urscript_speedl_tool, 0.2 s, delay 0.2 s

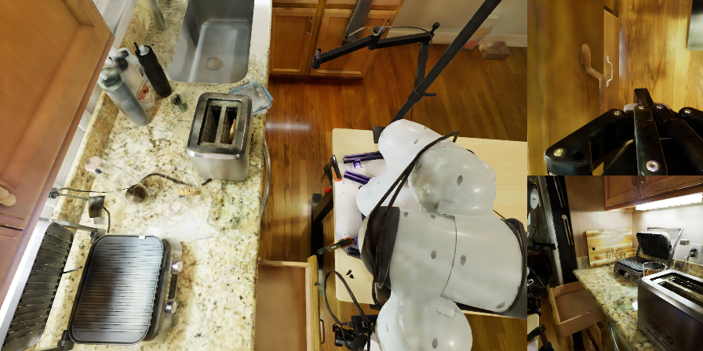R 246 980 -137, -38 89 26, 92 40 -2, 0. Camera 859, 0 91 40, 100 0 0

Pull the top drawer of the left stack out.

speedl(in_tool([-0.002, 0.001, 0.001, 0.00, 0.00, 0.00]), a=5)
rq_move(254)
